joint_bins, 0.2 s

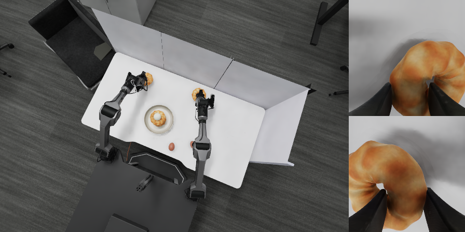R joints 21 146 -135 0 58 90, 563 -105 62, 37 14 -92, -87 -30 -40, 37. L joints -3 128 -101 1 46 -91, 524 303 60, 33 0 -94, 94 0 33, 35. Camera 143 -98 1387, 18 8 -98, 40 -92 0

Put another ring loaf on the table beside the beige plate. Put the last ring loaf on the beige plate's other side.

128 128 129 128 128 128 82 128 128 128 128 128 128 81
